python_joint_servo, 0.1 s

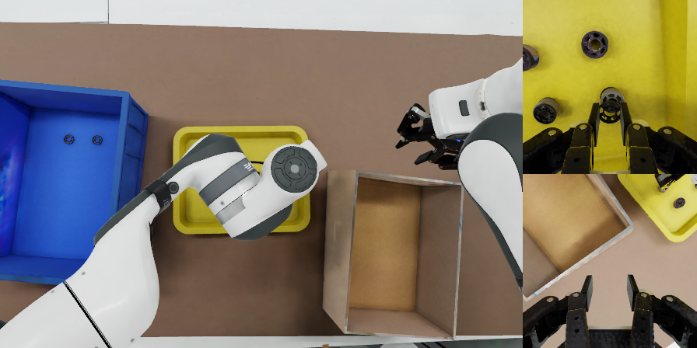R joints 19 5 -14 -98 10 96 -133, 549 -304 250, -14 13 -98, 66 75 0, 43. L joints -30 34 -26 -89 17 119 -45, 497 -62 44, -2 1 -100, -16 -99 -1, 24. Camera 457 2 862, 8 -4 -100, 0 -100 4
right.servo_j([0.340, 0.079, -0.236, -1.711, 0.173, 1.677, -2.317])
right.gripper.move(0.043)
left.servo_j([-0.520, 0.600, -0.456, -1.547, 0.299, 2.073, -0.781])
left.gripper.move(0.024)

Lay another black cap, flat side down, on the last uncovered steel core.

left.servo_j([-0.520, 0.599, -0.452, -1.570, 0.303, 2.111, -0.792])
left.gripper.move(0.000)
